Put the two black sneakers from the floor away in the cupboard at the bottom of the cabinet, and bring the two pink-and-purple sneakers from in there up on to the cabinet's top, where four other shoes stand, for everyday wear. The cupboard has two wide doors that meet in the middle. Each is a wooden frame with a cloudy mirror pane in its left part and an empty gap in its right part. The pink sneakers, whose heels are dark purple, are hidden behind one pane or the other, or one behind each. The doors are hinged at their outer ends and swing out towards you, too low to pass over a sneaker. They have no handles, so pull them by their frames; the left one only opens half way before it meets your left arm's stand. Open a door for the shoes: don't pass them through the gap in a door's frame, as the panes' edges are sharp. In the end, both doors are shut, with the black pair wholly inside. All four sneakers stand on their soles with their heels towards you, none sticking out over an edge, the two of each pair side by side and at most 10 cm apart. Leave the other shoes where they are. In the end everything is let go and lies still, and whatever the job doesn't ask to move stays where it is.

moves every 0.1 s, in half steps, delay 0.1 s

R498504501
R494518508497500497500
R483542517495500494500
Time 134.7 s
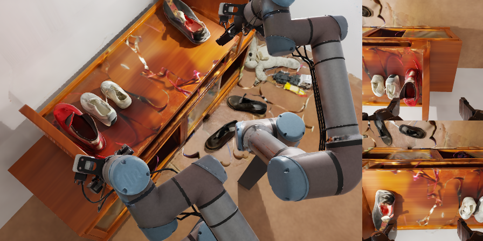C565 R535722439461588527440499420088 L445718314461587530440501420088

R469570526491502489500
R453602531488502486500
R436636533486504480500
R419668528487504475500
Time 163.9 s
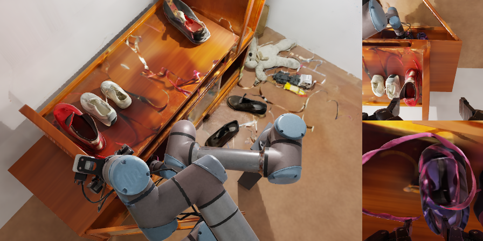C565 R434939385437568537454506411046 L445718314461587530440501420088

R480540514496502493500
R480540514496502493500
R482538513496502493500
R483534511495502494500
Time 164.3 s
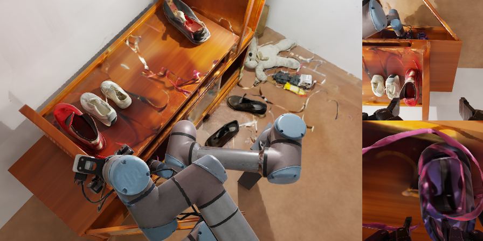C565 R431943387439571537453506412046 L445718314461587530440501420088

R485532510495502494500
R490524506496502495460
R494516505497502497460
R497510503499502498460
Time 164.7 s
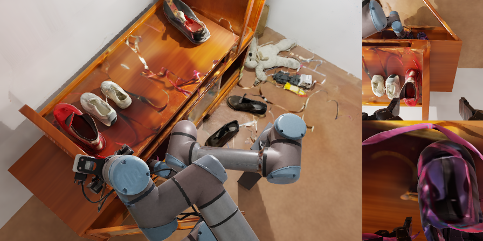C565 R429947388441573536453505412046 L445718314461587530440501420088

R498506501
R500504500500500500467
R501502502500500500482
R502502499500500500490
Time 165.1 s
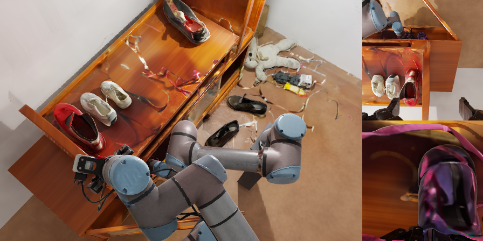C565 R429947388442573536452505412010 L445718314461587530440501420088

R502502499500500500490
R502502499500500500490
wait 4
R506488498501500502490
R510478497504500505490
R513466497505500506490
R513456497505500509490
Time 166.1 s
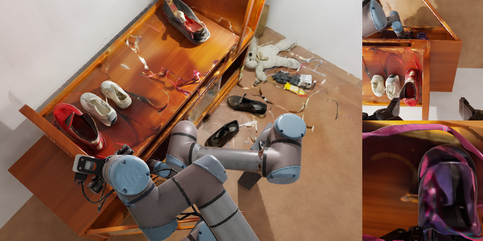C565 R430947388442573536453505412010 L445718314461587530440501420088

R510446499506500510490
R507452499506500510490
R503462500504500507490
R500474500502500506490
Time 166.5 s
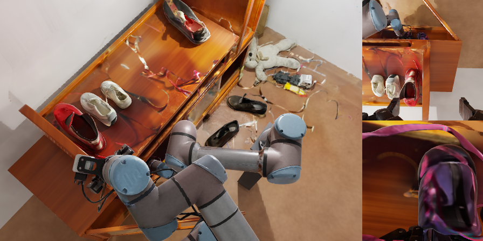C565 R432943387439570538452506412010 L445718314461587530440501420088

R496482501
R496486501
R494488502
R494490502
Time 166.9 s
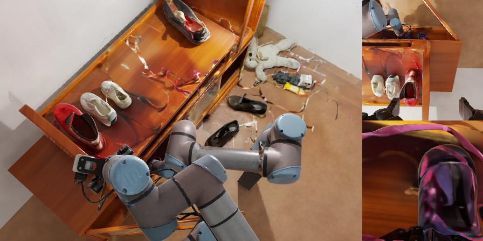C565 R432941387438569538452505412010 L445718314461587530440501420088

R494492502
R496494501
R497496500
hold
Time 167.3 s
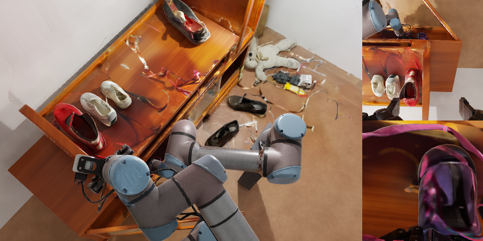C565 R432940387438568538452505412010 L445718314461587530440501420088

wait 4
R504500499
R512496495499500496490
R527490488496502493490
R541478481494506487490
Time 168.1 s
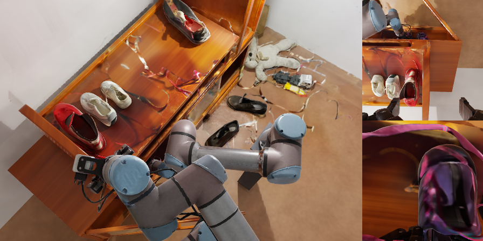C565 R432940387438569538452505412010 L445718314461587530440501420088

R562466471490510482490
R584454463488512476490
R609438456487514472490
R635424449489516468490
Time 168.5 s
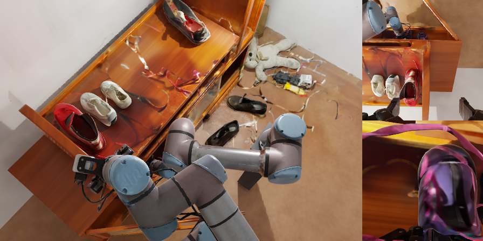C565 R439936384444574537450506414010 L445718314461587530440501420088

R661408446489518465490
R686392445489520462490
R711378446492522460490
R732364446494522458490
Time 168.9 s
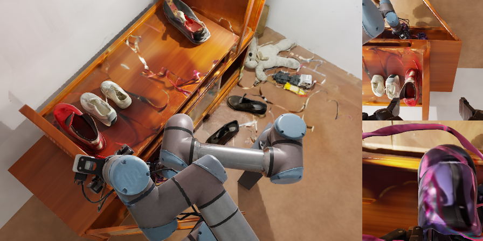C565 R457926378458583537445509417010 L445718314461587530440501420088

R684392461496518467490
R696384463497518469490
R709376468499518467490
R733362469500518466490
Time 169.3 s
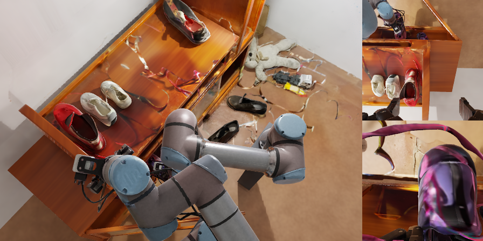C565 R481911372474589538440516422010 L445718314461587530440501420088

R687388477501514473490
R696382482502514472490
R699380485504514473490
R708374487505514472490
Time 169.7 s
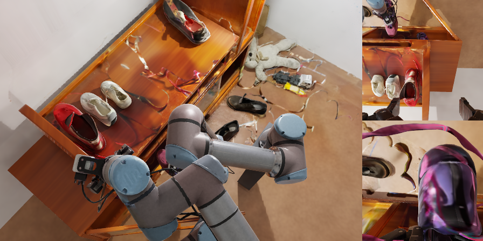C565 R506897369488591539437524426010 L445718314461587530440501420088

R707374491507514474490
R689384492506512476490
R659404497506510479490
R618428498504506486490
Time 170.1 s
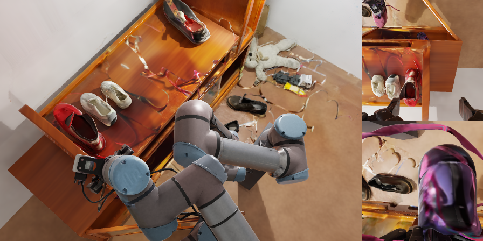C565 R530882368500591542436532430010 L445718314461587530440501420088

R578454500502504490490
R547474500500502494490
R524486501
R513494500
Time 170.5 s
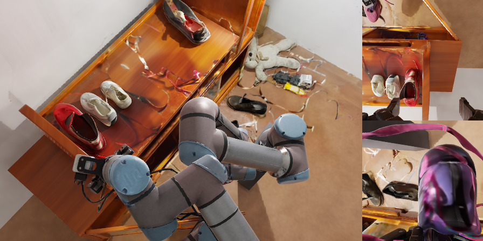C565 R541875368505590543437536432010 L445718314461587530440501420088

R506498500
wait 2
R498498501
R491490502501500502490
R481478503503498500490
R470462504504496502490
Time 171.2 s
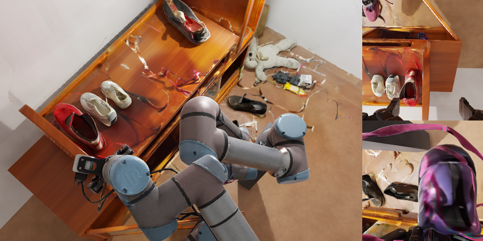C565 R542874368506590543436536432010 L445718314461587530440501420088

R458444509504494502490
R447426511505492503490
R439408515505490503490
R436390517507490505490
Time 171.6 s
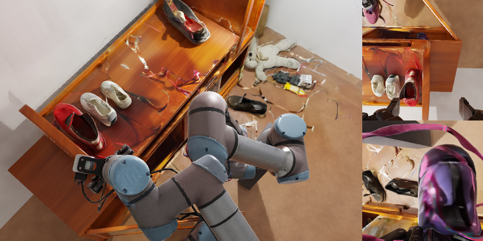C565 R537868368504590544438537431010 L445718314461587530440501420088

R436374520507488505490
R440360522508488506490
R447346524508486506490
R455336524508486506490
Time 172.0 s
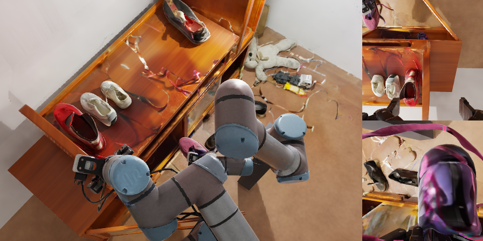C565 R530854371501588547440538429010 L445718314461587530440501420088

R468328524509486505490
R482324525509486505490
R496322527511486507490
R509324526512486505490
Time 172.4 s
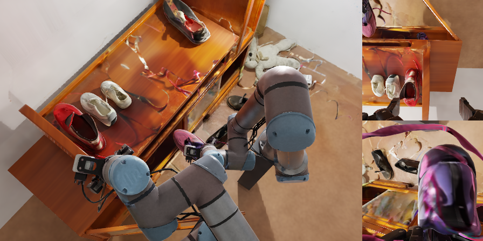C565 R525833374496587550443539427010 L445718314461587530440501420088

R523328525512486505490
R536336524511488504490
R548346523511488504490
R555358522511488504490
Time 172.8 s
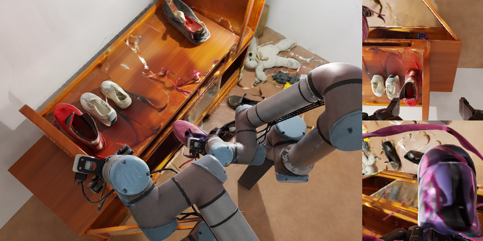C565 R527813377491584553447541426010 L445718314461587530440501420088

R561372519511490504490
R562386518509490505490
R563402515508492504490
R558418514508492504490
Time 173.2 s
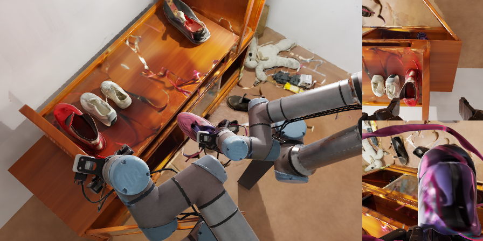C565 R534797379487582556449543426010 L445718314461587530440501420088

R553434510507494502490
R543450508506494500490
R532464507504496502490
R521476503
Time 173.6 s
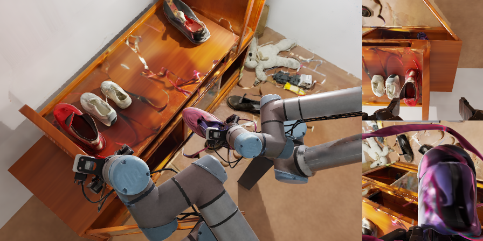C565 R541789380484580558451545425010 L445718314461587530440501420088

R513486503
R506492500
R503496500
hold
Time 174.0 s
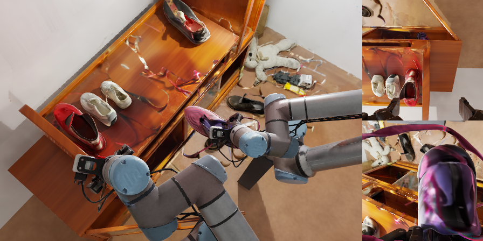C565 R543786381483579559451545425010 L445718314461587530440501420088

R491498502
R469498510496504501490
R433496523488506505490
R387494543481512508490
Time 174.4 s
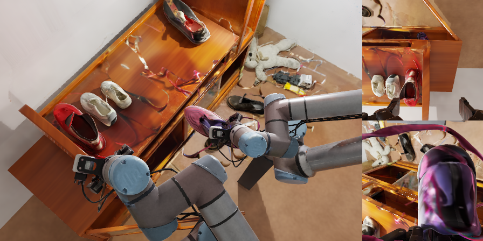C565 R542786381484579558451545425010 L445718314461587530440501420088

R340494574473514515490
R302498616471516522490
R272504668469516529490
R318504647477512525490
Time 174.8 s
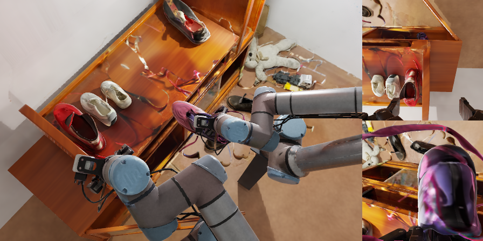C565 R525786388483584551444535424010 L445718314461587530440501420088

R316512694480512530490
R369510652488508523490
R361516705490508529490
R365526757494508534490
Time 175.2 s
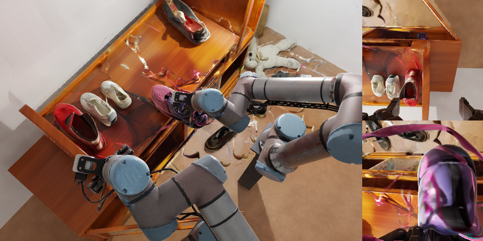C565 R503787408476586544437521425010 L445718314461587530440501420088

R394522719496506527490
R408532763500506531490
R442526698502504522490
R456532733506504526490
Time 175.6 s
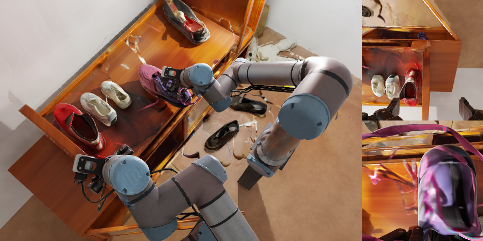C565 R489790436467584543433512426010 L445718314461587530440501420088

R477540752509504526490
R486532705510504521490
R503536709512502521490
R514534684513502518490
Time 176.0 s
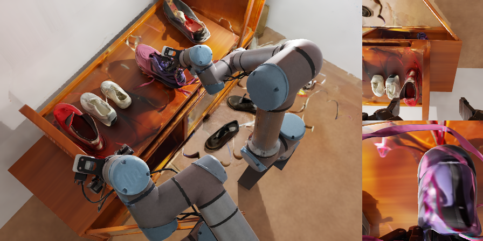C565 R485794463459579546431507428010 L445718314461587530440501420088

R518530652510502515490
R515522608508502509490
R511514566505500506490
R506506535
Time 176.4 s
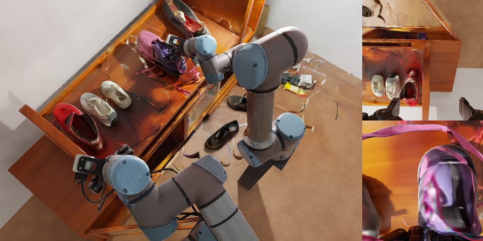C565 R487797481455574550430505429010 L445718314461587530440501420088

R501502517
R499502508
R500500506
R498500504
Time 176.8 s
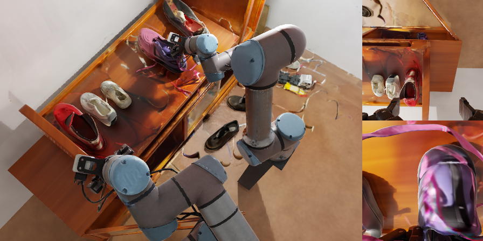C565 R487798484454573550430505429010 L445718314461587530440501420088

hold
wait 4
R496512501
R493522504
R488532507
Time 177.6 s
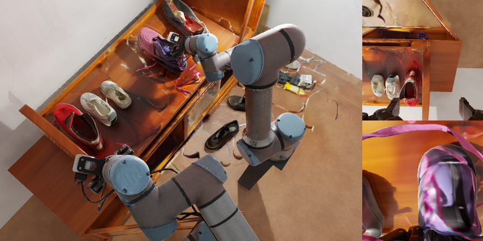C565 R487798485454573551430505429010 L445718314461587530440501420088

R485540510
R485540510
R489532509500500500530
R494520505500500500530
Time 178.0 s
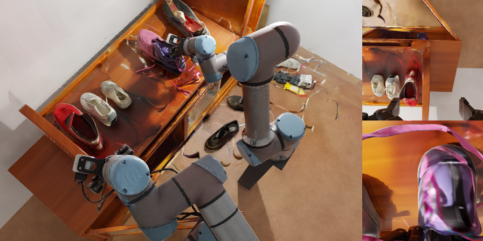C565 R486803486454573550430505429010 L445718314461587530440501420088

R497512503500500500530
R498506501500500500530
R499504498500500500520
R499502498500500500505
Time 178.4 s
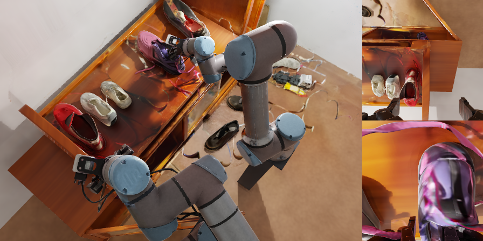C565 R485804486454573551430506429038 L445718314461587530440501420088

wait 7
R505490496
R511480491
R514470486
R517462483
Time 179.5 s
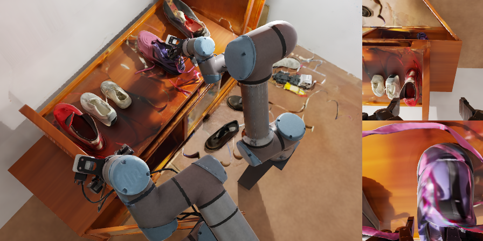C565 R485804486454573551430505429040 L445718314461587530440501420088

R517460483
R519458482
R519458482
R519458482
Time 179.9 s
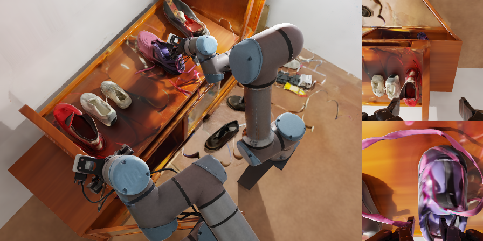C565 R487799484454573551430505429040 L445718314461587530440501420088

R519458482
R519456482
R517456480
R517456480
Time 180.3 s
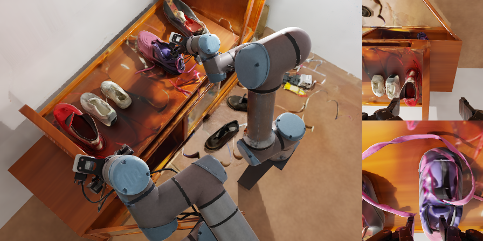C565 R489794481454573551430505429040 L445718314461587530440501420088

R514468486
R509478489
R506486495
R503492497
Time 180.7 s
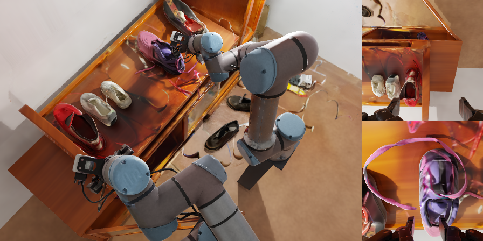C565 R491790479454573551430505429040 L445718314461587530440501420088

R502496499
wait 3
R519498505499502498500
R564494514500502494500
R630492524502504490500
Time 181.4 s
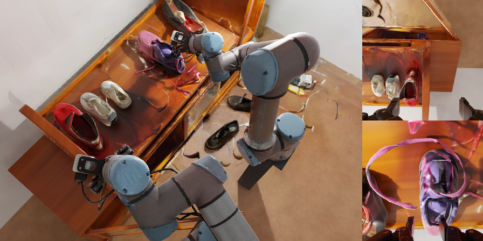C565 R492789479454573551430506429040 L445718314461587530440501420088

R699490526504506486500
R754492519504508483500
R709496510504506486500
R724502493504508486500
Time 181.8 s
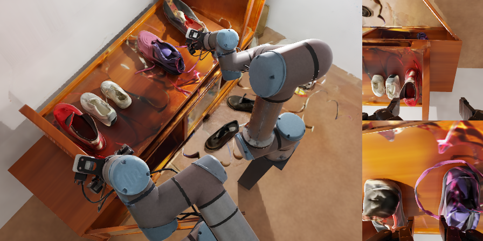C565 R513788483459575552429510430040 L445718314461587530440501420088

R721510474504508486500
R719516459504508486500
R696520453505508488500
R649518456505506491500
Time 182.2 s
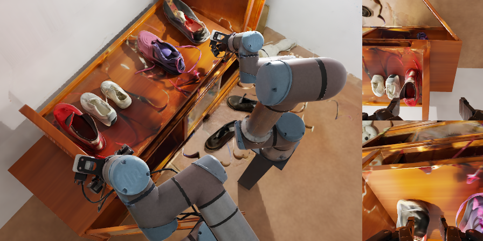C565 R540789481465576555428515433040 L445718314461587530440501420088

R596514469503504495500
R554510481
R528506490
R513504494
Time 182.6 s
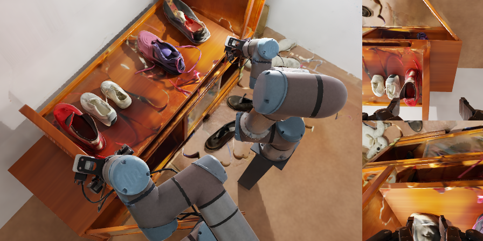C565 R554790476469576557427519435040 L445718314461587530440501420088

R506502498
hold
hold
hold
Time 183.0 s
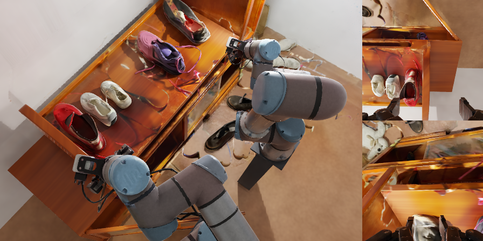C565 R555791476469576557427519435040 L445718314461587530440501420088

hold
R500502503
R503508510497496497500
R508518522498494494500
R517530538495488491500
R525548555493484488500
R532566570490480485500
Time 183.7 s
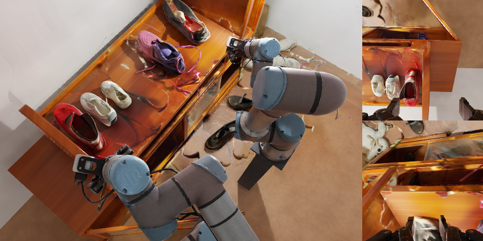C565 R556793478469577555429519433040 L445718314461587530440501420088

R540586582487474482500
R547608591485470482500
R557632596483466480500
R564656598482462481500
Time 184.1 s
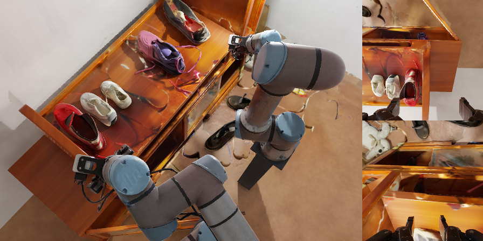C565 R560802487469582548437521425040 L445718314461587530440501420088

R570682596482458481500
R573706590482454484500
R575732580480450485500
R559684558485460492500
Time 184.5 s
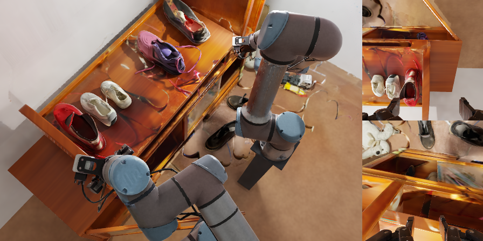C565 R568823499469588536453518414040 L445718314461587530440501420088

R559700545484458493500
R558720529483456496500
R563754515483452499500
R549708509487462500500
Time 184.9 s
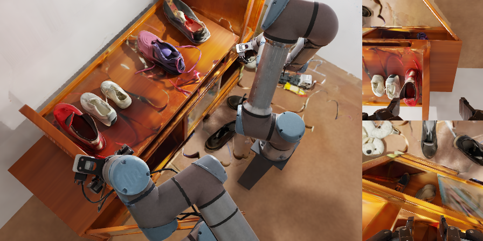C565 R576848505466591524470513406040 L445718314461587530440501420088

R548728491487460503500
R542742472488458505500
R540770451487452506500
R530716454490462506500
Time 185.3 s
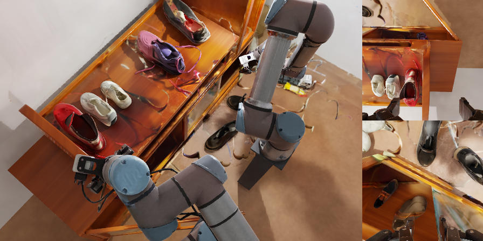C565 R582876505463592512487508401040 L445718314461587530440501420088

R524726435489460509500
R516732416491460511500
R508746397490458513500
R503694414492468512500
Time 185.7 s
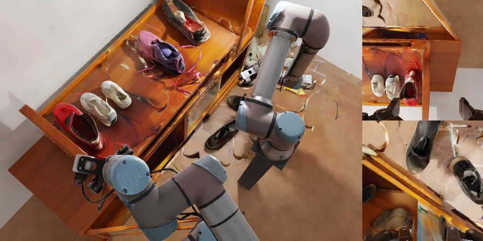C565 R585904497458591501504503400040 L445718314461587530440501420088

R496694402493468514500
R490688391494470515500
R483690381496468517500
R477684373497470518500
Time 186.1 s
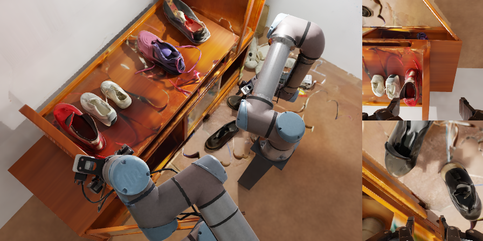C565 R585929486454588492518501402040 L445718314461587530440501420088

R472666377497472518500
R473640387497476515500
R476610406497480513500
R481580430499486508500
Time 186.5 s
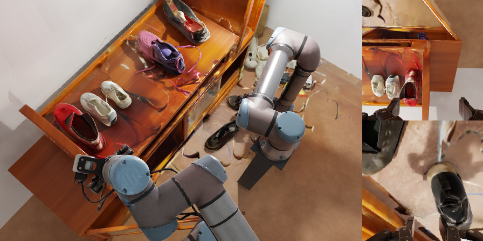C565 R582949471449585485530501405040 L445718314461587530440501420088

R487550456500490506500
R492530475500494503500
R497516487
R499508493
